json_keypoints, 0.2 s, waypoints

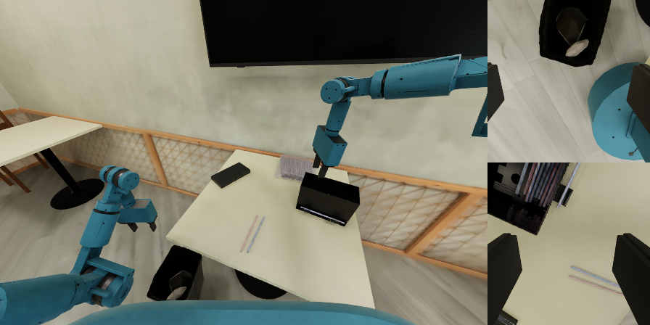R 567 -288 288, 0 0 -100, -100 1 0, 52. L 466 424 52, 1 0 -100, 2 -100 0, 72. Base. Camera 57 0 684, 82 1 -58, 1 -100 0
{"right": {"points": [566.9, -288.3, 407.6, 603.1, -288.3, 287.8, 531.3, -287.6, 287.5]}, "left": {"points": [464.1, 424.0, 172.1, 466.6, 377.6, 52.3, 464.7, 469.6, 52.0]}, "base": [0.0, 0.0, 0.000]}

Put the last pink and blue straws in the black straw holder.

{"right": {"points": [568.0, -283.2, 403.9, 604.9, -282.8, 284.2, 533.0, -283.9, 283.7]}, "left": {"points": [464.0, 424.1, 172.1, 466.8, 377.6, 52.3, 464.7, 469.6, 51.9]}}
